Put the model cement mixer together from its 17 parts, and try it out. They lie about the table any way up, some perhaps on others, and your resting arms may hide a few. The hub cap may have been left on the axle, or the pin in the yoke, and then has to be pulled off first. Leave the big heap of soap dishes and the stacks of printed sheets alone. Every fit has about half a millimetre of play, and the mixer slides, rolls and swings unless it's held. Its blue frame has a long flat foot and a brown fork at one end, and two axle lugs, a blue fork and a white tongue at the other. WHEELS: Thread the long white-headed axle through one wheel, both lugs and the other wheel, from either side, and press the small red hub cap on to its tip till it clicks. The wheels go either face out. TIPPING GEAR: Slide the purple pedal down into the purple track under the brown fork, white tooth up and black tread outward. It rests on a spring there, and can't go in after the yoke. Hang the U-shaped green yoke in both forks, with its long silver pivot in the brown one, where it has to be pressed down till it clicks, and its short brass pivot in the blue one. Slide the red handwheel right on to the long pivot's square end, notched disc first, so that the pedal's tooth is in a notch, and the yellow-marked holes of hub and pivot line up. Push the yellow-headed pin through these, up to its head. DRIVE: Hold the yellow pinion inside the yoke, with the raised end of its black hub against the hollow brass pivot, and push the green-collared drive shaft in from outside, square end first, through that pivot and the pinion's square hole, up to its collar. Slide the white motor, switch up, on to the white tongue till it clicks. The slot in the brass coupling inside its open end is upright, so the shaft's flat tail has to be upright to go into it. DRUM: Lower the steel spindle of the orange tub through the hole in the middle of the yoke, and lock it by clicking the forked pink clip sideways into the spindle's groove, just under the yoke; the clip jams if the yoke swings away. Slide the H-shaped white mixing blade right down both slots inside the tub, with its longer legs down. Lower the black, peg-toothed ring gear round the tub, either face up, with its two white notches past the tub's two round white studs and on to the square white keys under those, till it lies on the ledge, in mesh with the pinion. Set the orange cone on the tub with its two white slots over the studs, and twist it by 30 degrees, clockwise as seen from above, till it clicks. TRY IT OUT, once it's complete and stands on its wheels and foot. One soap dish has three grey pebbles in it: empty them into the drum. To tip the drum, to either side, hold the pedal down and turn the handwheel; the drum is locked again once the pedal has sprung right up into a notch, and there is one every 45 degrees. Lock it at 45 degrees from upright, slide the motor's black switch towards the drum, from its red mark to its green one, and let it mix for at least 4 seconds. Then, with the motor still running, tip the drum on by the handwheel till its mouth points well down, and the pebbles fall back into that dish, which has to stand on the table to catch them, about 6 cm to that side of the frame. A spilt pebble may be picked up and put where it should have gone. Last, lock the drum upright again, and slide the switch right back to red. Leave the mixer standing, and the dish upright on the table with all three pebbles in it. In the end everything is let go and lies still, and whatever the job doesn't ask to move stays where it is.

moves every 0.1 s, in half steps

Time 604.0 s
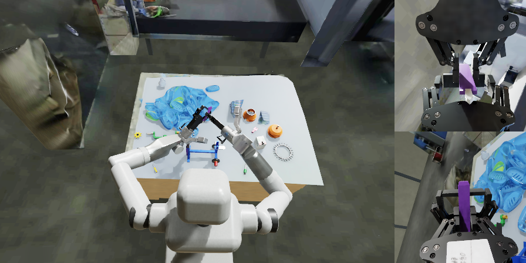C560 R512731407443519580551584516016e597760306 L510730415566449555552584516070e407732336

L506494505501500499482
L503496503501500499482
L501496501500500500487
L503498500500500500489
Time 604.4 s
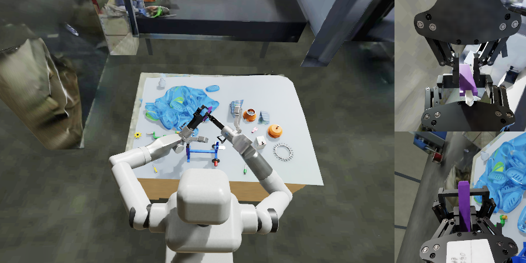C560 R512731407444519580551584516016e597760306 L510730415565449555552584516063e408732336

L501498499500500500489
L500498500500500500489
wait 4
R500500497500500500514
R501500496500500500510
R500502497500500500507
R503504500
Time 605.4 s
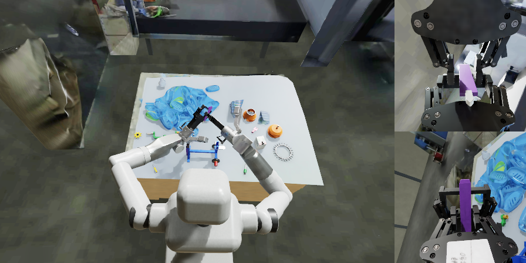C560 R511731407443518580551584517025e598760306 L510730415566449555552584516063e407731336

R503502500
hold
R503502500
R504504501
R504504501
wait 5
R515494478 L488510492487500507490
R531490455 L475520482474498514490
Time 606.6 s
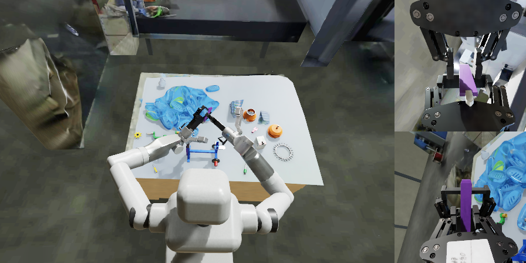C560 R514731404443519580551584516025e600759303 L509732415567455559549586510063e405730335

R547492448 L465518478472498515490
R554500449 L470516477476500513490
R552504453 L473512482479498511490
R557514463500500497516 L474514484479498511490
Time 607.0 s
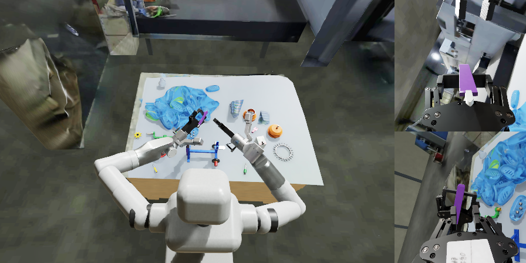C560 R524730394443518580551585517027e609756291 L504736411570472566541591495063e395725328

R564524473500500497516 L474514484481500512490
R570532478499502499512e533476418 L471514484481498512490
R546526486e517488444 L480506489487498507490
R545528487 L481506488487500507490
